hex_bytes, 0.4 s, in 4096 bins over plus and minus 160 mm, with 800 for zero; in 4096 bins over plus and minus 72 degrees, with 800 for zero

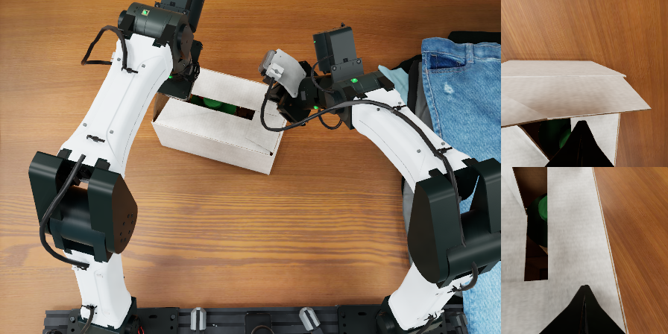R 56 734 396, -64 70 31, 41 -3 91, 0. L -114 702 413, -5 96 28, 26 -26 93, 0. Camera 866, 2 95 32, 100 -2 0

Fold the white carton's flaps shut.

7F67FF8008028007FEFF27DB7AD8FD7FF808809FFF
